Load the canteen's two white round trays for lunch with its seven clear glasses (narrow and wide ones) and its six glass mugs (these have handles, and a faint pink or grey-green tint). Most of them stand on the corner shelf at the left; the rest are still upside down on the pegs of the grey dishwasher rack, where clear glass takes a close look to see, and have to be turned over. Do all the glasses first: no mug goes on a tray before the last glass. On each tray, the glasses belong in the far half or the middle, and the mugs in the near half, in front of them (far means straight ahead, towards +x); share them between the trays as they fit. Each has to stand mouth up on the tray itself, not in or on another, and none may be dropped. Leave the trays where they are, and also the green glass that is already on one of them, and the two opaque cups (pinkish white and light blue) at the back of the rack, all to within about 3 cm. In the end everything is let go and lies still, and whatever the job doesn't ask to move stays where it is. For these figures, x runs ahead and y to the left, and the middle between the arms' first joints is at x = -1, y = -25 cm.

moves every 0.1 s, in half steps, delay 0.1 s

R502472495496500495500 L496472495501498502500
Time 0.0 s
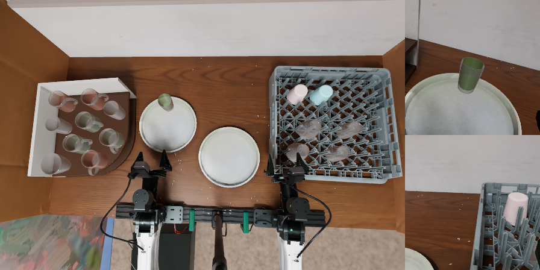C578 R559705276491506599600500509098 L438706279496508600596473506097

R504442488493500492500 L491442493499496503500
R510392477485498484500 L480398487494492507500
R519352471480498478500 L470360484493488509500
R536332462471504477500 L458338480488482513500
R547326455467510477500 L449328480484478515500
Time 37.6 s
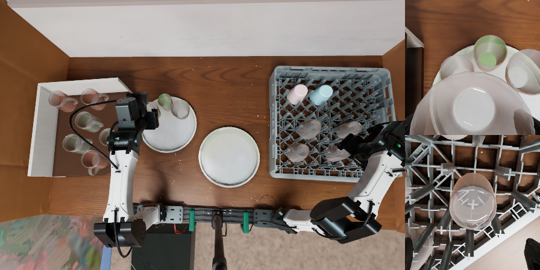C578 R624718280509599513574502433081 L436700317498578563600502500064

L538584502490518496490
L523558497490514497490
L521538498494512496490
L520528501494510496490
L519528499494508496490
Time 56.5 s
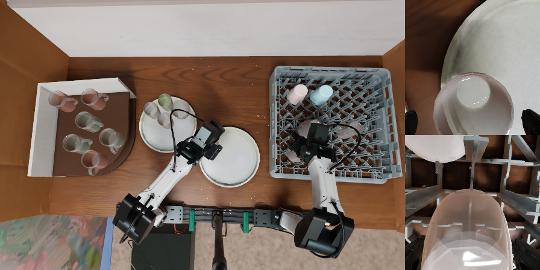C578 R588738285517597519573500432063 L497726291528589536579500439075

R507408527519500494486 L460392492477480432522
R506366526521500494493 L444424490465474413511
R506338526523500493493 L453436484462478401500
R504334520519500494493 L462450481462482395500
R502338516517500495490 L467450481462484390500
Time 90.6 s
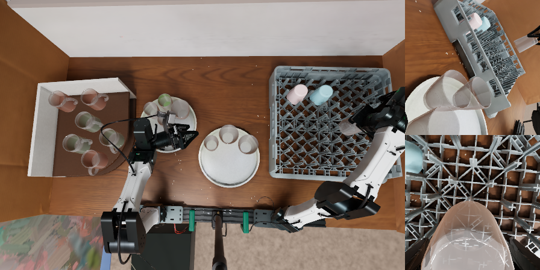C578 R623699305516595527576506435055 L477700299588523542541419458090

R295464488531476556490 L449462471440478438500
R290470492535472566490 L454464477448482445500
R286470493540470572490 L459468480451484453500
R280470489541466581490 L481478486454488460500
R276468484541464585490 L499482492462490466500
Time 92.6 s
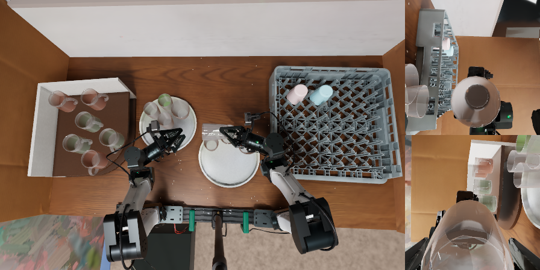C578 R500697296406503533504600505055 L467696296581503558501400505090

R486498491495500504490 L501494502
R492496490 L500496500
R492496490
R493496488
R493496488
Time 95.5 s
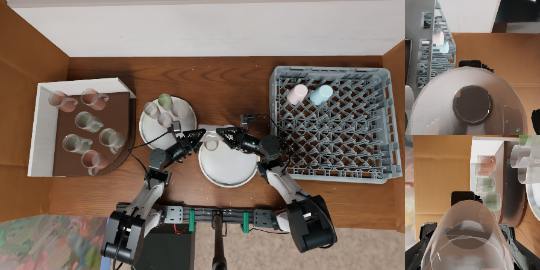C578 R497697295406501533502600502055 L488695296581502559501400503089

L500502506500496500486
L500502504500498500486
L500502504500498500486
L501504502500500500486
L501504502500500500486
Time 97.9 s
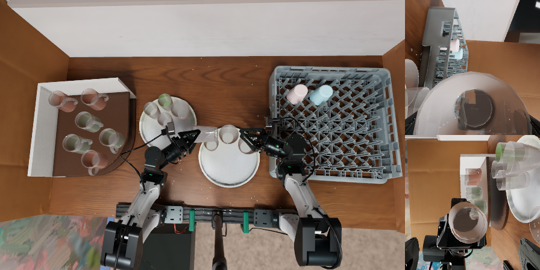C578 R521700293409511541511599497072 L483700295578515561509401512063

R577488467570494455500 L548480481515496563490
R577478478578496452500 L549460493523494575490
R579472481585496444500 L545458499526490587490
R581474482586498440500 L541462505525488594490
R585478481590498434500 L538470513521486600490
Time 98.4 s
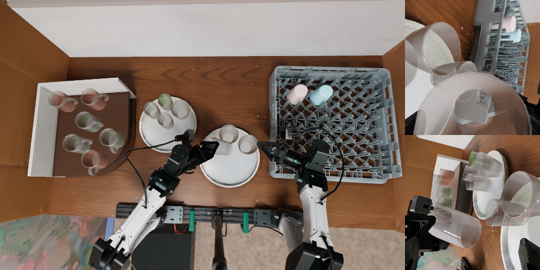C578 R538703284415524547535592516072 L499705285564555553556419517063

R589482481588500430500 L535480516518482603490
R593486480587502426500 L533484517518482598490
R595488479583502423500 L533482517519482591490
R592492478577502424500 L517496521519482574490
R591492479573502425500 L506510526519482559490
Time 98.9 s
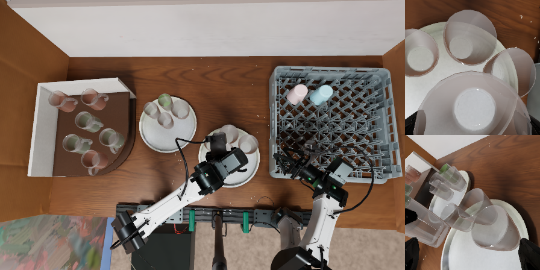C578 R556704277429531564565563542072 L511708281512585551596477515063

R586492478567500430500 L491512525516482541490
R584490479563500436500 L487508520514486529490
R578490484557498443500 L488494518512490514490
R574488485554498446500 L490486513511492506490
R565486489546496454500 L491484510510494503490
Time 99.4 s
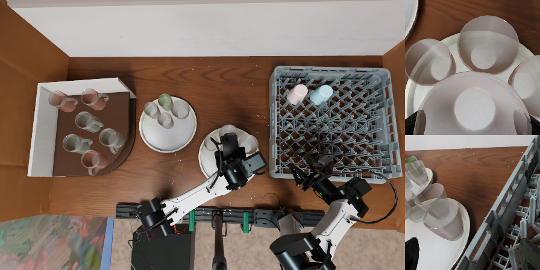C578 R571706270444532576583527550072 L512713283489583555598501519063

R560486493542498459500 L490486508507494501490
R549486498535498464500 L491488506505496502490
R539486501527500472500 L491488506505496502490
R529484503520500481500 L493490505505496502490
R522484506515500490500 L495492504
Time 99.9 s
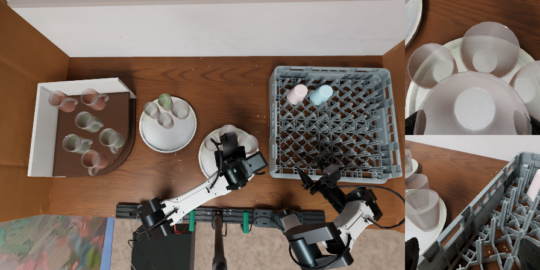C578 R578706268448529580584504554072 L511712284487581557598501521063

R519486505511502496500 L496496501
R517486506510504498500
R517486506508504499500
R517488506509504501500
R513490506507504501500
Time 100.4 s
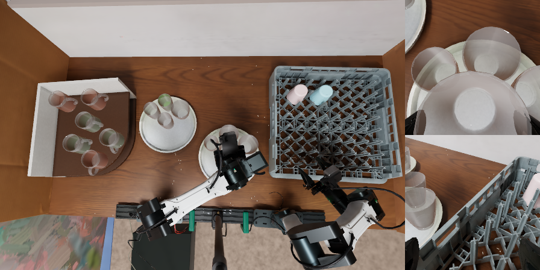C578 R580706268448528581584499555072 L510711284486580558598501522063

R508494503
R505494502
R503496501
hold
hold
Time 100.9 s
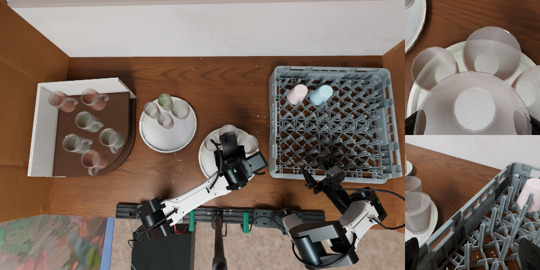C578 R581704268449525582585497553072 L510711284486580558598501522063

hold
L500514494
L500530489497500499490
L497566488
L494596491
L489608494
L488610496493500505490
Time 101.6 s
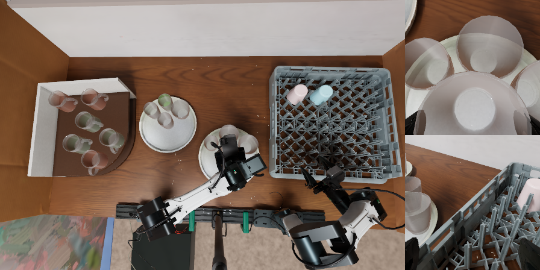C578 R581704268449525582585497553072 L512720284488580559598499522063

L487596499494500507490
L484580498494500507490
L484562498494500507490
L486552497493500505490
L488540496493500505490
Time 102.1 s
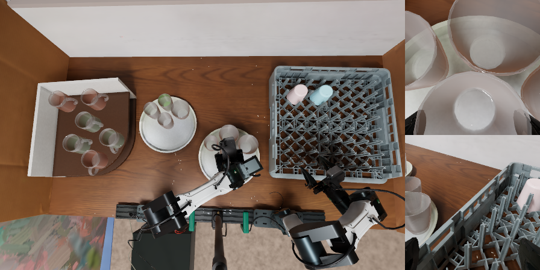C578 R581704268449525582585497553072 L512733284488580559598499522063

L488532496493500505490
L488526496495500504490
L488526496495500504490
L488526496495500504490
L488526496495500504490
L490522496495500504490
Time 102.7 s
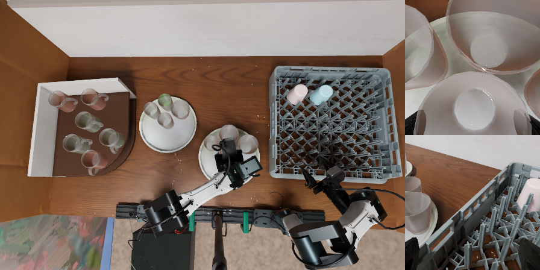C578 R581704268449525582585497553072 L511735284487580558598500522063

L495514498
L497506499
hold
hold
hold
L498500501500500500514
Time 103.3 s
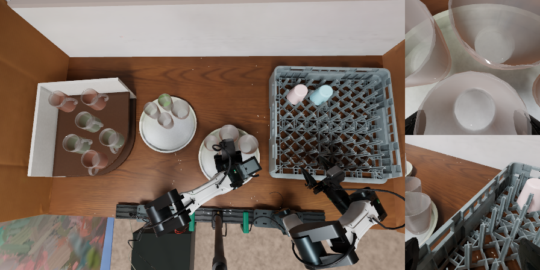C578 R581704268449525582585497553072 L510737283486581557598502521063

L498500501499500498514
L511452506504500490509
L524402512508500482500
L522364511510500481500
L517338510511502478500
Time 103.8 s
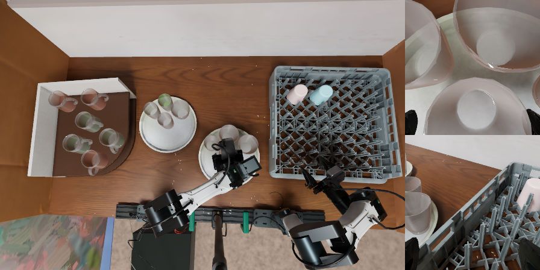C578 R581704268449525582585497553072 L510733284486581557598501522076

L462366496504500488520
L413398483499500496520
L374420477497496497509
L353434473497496497500
L342446473495496498500
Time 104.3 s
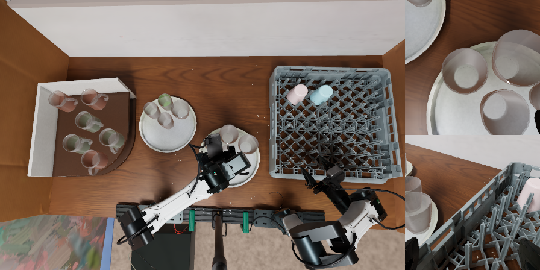C578 R581704268449525582585497553072 L495711283488581558597497525095

L342454471493496499500
L343464468490498497500
L345468468488498498500
L349454472492500497500
L357440476497502497500
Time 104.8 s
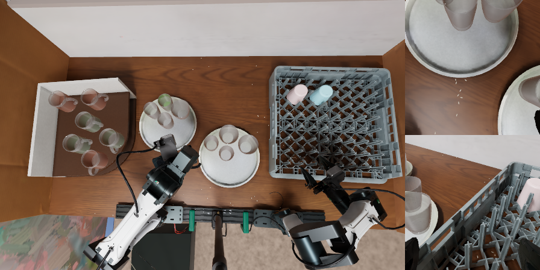C578 R581704268449525582585497553072 L457701279482583553592496538095

L358444475496504500500
L362446473494508500500
L361458480487512499500
L362468489480516499500
L364468494484520498500
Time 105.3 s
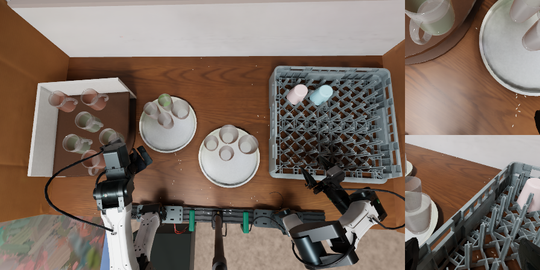C578 R581704268449525582585497553072 L419693272473586543584499554095

L362466495488520496500
L369462495494518496500
L375456501500518500500
L403482505501518497500
L427504506500516496500
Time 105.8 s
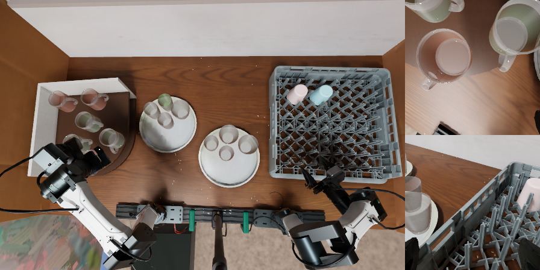C578 R581704268449525582585497553072 L386691269476592530582503557095

L465522510500514494500
L484526515502510495500
L498514516506508498500
L506510510505504496500
L507502508505504496500
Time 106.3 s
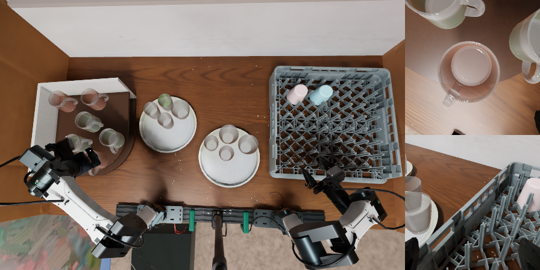C578 R581704268449525582585497553072 L379696268479594529585503553095

L506500509505502496500
L506498509505502496500
L506498510505502496500
L506498509
L505498507
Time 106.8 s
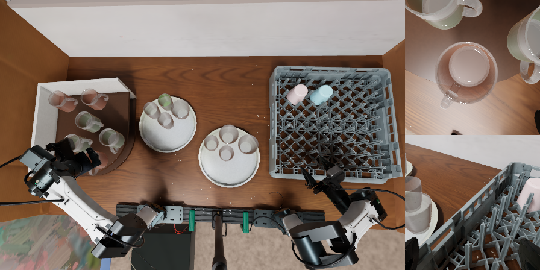C578 R581704268449525582585498553072 L379696269480593530585501552095

L501498504
hold
hold
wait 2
L493512505
L488528509
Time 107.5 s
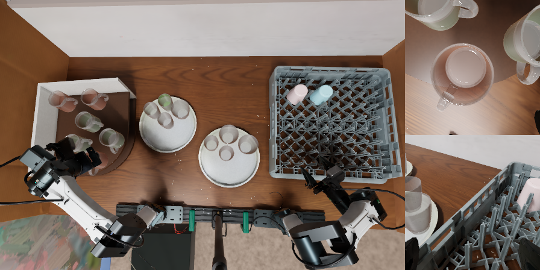C578 R581704268449525582585498553072 L379697269481593531585500552095

L480562515
L479592517
L487596510496500495500
L497586503496500495500
L502562499
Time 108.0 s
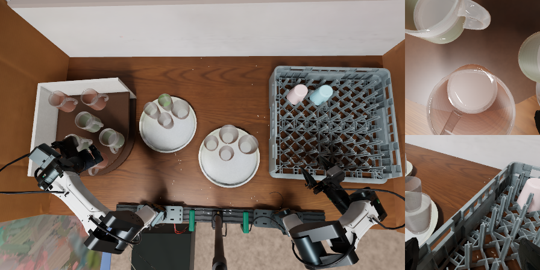C578 R581704268449525582585498553072 L374709273480593532585501552095

L504546499
L503530497
L505518496
L504512499
L504510499
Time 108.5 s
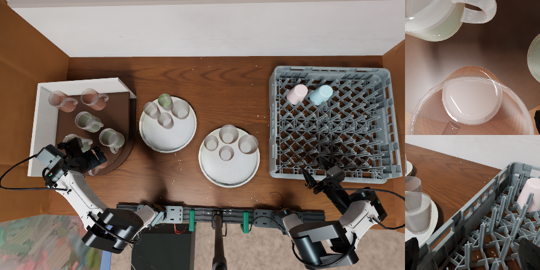C578 R581704268449525582585498553072 L374715273481593532585500552095

L504510499
L504510499
L504508499
L502506499
hold
hold
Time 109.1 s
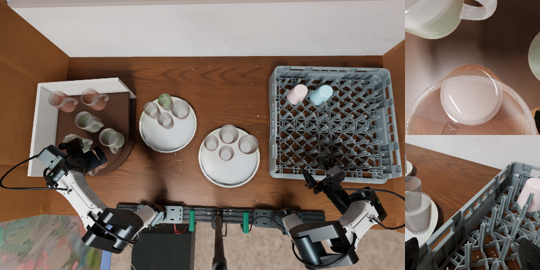C578 R581704268449525582585498553072 L375716273481593531585500552095

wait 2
L496492500501500502493
L494484502502500506493
L494484502502500506486
L496484501501500504486
L494484502502500506486
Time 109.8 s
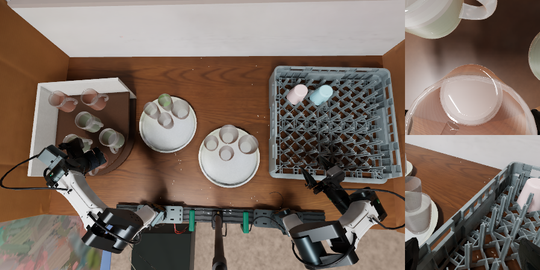C578 R581704268449525582585498553072 L375717273481593531585500552080

L494484502502500506486
L494484502503500503486
L496484501503500503486
L490460506505500507493
L486434512506500509493
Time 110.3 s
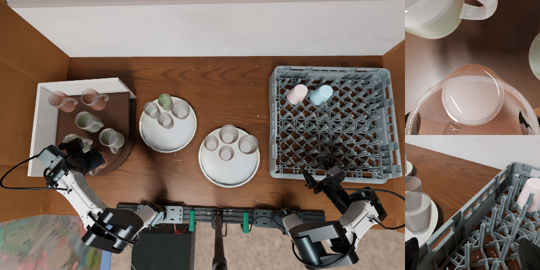C578 R581704268449525582585498553072 L375716273481593531585500552071

L486396512506500509493
L487374510506500509490
L492370507505500507490
L497372508505500507490
L532384515507500508490
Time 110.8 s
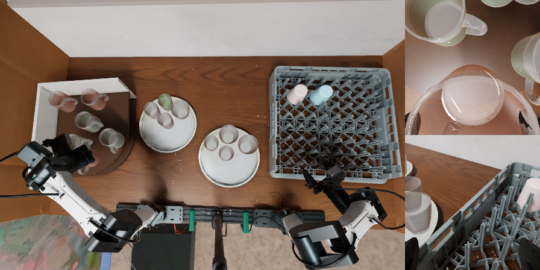C578 R581704268449525582585498553072 L374696273480593532585501552071

L563392522512500513490
L610444538508498503490
L637480540504494499490
L649506544501490497490
L645524543498486494490
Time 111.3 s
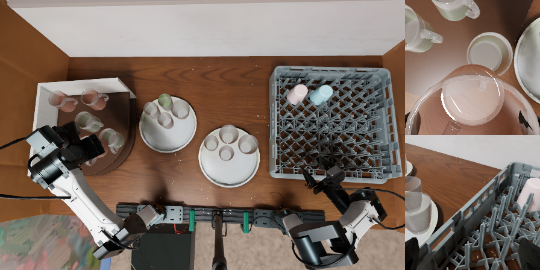C578 R581704268449525582585498553072 L394683282481591536589500546071

L633542552494480496490
L623554560493478499490
L623556559494476500490
L623556559494476502490
L625542564501476502490
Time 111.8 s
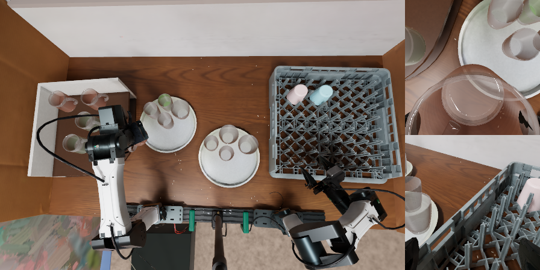C578 R581704268449525582585498553072 L427692295485593533590499544071

L625526570510476503490
L618528569512478502490
L611528567512480502490
L575556543504482505490
L546578523499484507490
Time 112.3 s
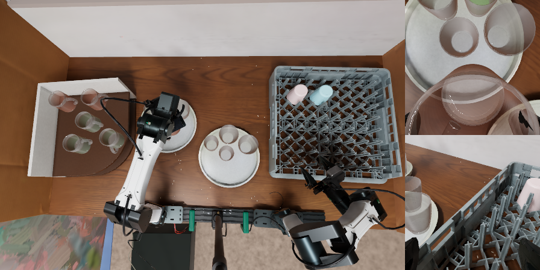C578 R581704268449525582585498553072 L456703307485594531588498548071

L513570506497486510490
L496558495496490510490
L490532497499492509490
L489514500501496508490
L491508499501498508490
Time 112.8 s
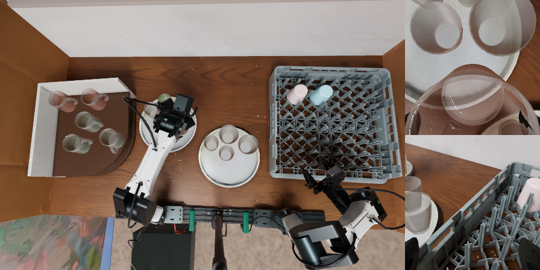C578 R581704268449525582585498553072 L460713309483594529585499553071

L492506501501498508490
L491506499501498508490
L491506499501498508490
L494504500500498506490
L496502500
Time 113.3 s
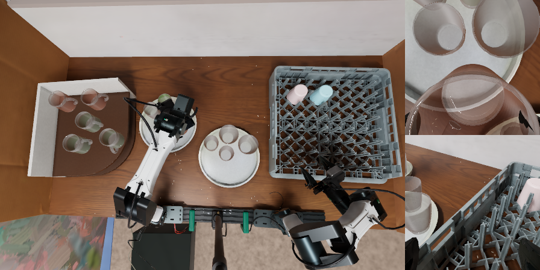C578 R581704268449525582585498553072 L459714309481594529585500553071

hold
hold
hold
hold
hold
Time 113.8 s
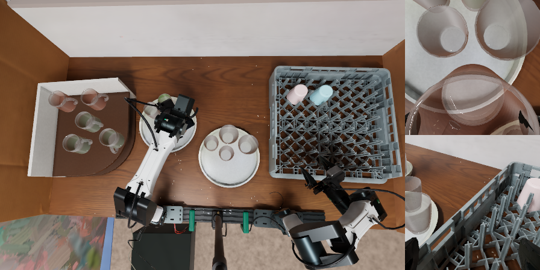C578 R581704268449525582585498553072 L459714309479593530584501554071

L501518502
L501534502497498499490
L501566502
L499590498
L497598497
L496594495494500500490
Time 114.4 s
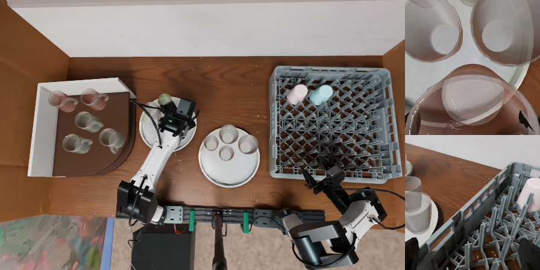C578 R581704268449525582585498553072 L459726310480593530584501554071

L497572499
L497554499
L497536499
L498526501
L498514501
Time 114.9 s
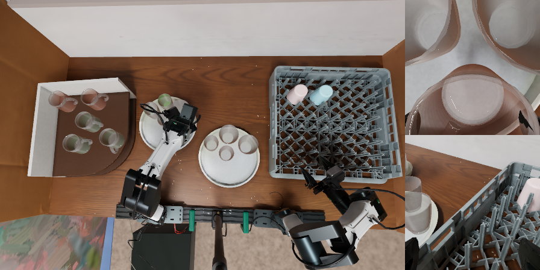C578 R581704268449525582585498553072 L459739310479594529584502554071

L498508501
L497504499
L497504499
L497504499
L497504499
L497504499
L499504498
L499504498
L501504497
L501504497
L501504497
L501504497
L501502497497500499514
L502502499499502498513
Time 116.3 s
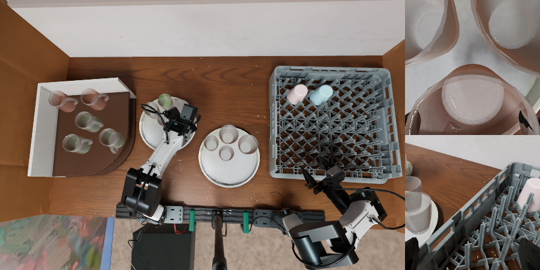C578 R581704268449525582585498553072 L459740310479593529584502554073

L508452514509502494509
L513396532520500492500
L507352529520500492500
L502318527525500492500
L463318504524500495512
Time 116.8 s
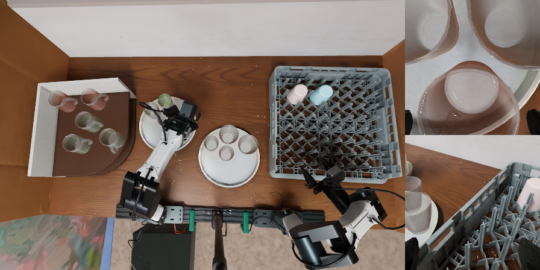C578 R581704268449525582585498553072 L460732311480594529584501554083

L425332485521500498512
L381372455513500501506
L361404439509504505500
L353420430507508508500
L353430423506510509500
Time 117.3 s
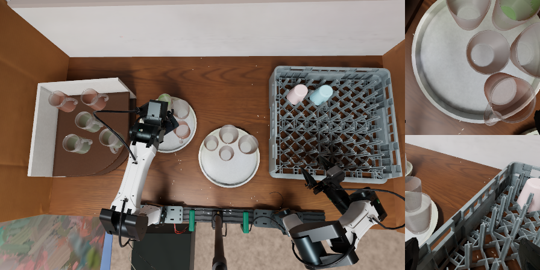C578 R581704268449525582585498553072 L439707304479592534582498557094

L355410435513514512500
L357392443519516514500
L369414453511518511500
L379434467506520509500
L410468476500520504500
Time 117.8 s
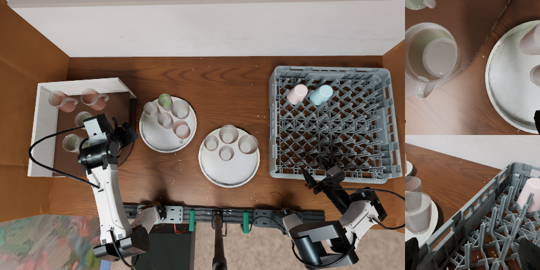C578 R581704268449525582585498553072 L405695291473589537580500559094

L432492486499520503500
L466514496497518499500
L484522504500514500500
L498516505502510499500
L500508500
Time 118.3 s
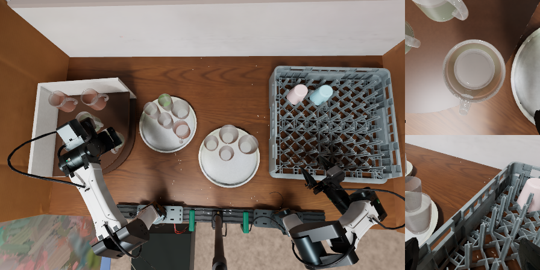C578 R581704268449525582585498553072 L394698288476590536585502553094

L498494501
L498490501
L498490501
L498490501
L500490500
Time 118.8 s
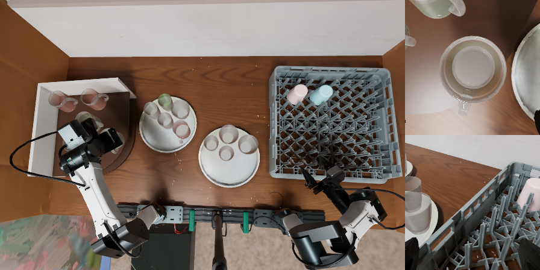C578 R581704268449525582585498553072 L394699288477590536586501552094

L500490500
L500490500
L498492501
L500492500
L500492500
L500492500
L497508508
L494522513
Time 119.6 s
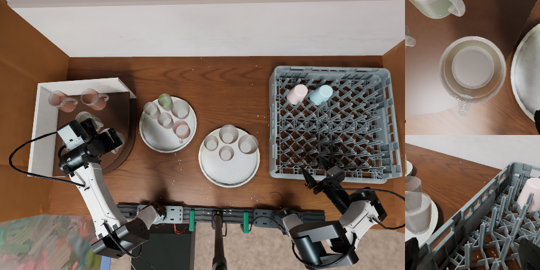C578 R581704268449525582585498553072 L394699288477590537586501552094

L490556519
L490588519496500495500
L492596518493500492500
L494596513490500491500
L495578509490500491500
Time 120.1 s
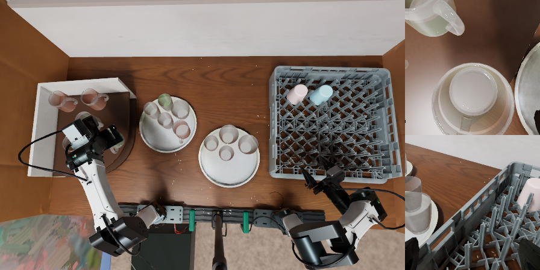C578 R581704268449525582585498553072 L391707294475587542586500551094

L498562505491500493500
L500546500491500495500
L504536494491500495500
L506530493491500495500
L504530494491500495500
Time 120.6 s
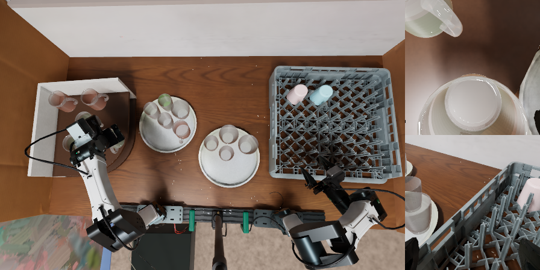C578 R581704268449525582585498553072 L389712296476588541586500551094

L504530494491500495500
L506530493491500495500
L504524494494500496500
L503514497
L502504499
hold
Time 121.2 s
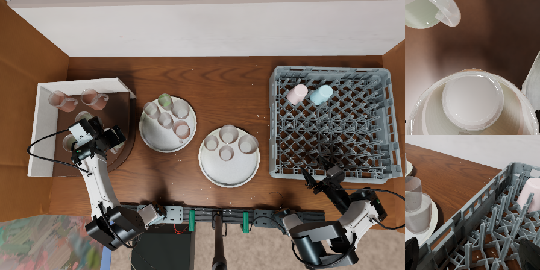C578 R581704268449525582585498553072 L390716295477590538586500551094

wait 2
L499492503503500501493
L498482505503500503493
L498484505503500503486
L498484505503500503486
L498484505503500503486
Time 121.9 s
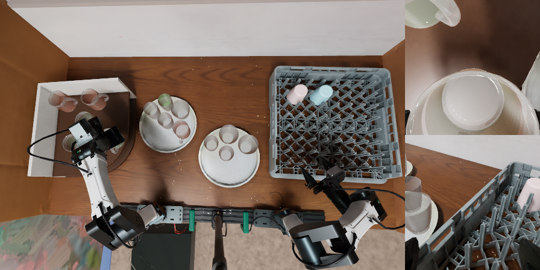C578 R581704268449525582585498553072 L390716295477590538586500551080

L498484505503500503486
L498484505503500503486
L498484505503500503486
L493450509509500505493
L489418515512498508493
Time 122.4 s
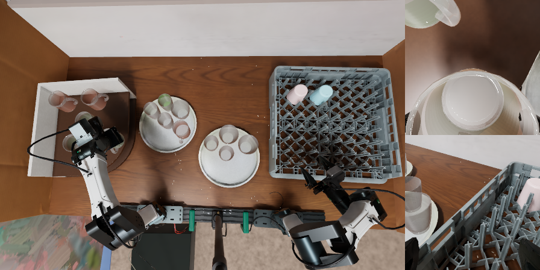C578 R581704268449525582585498553072 L390716295478590538586500551071

L493394514514500507493
L499390509512500508490
L537420485506502504490
L572444469505504502490
L614462456504512500490
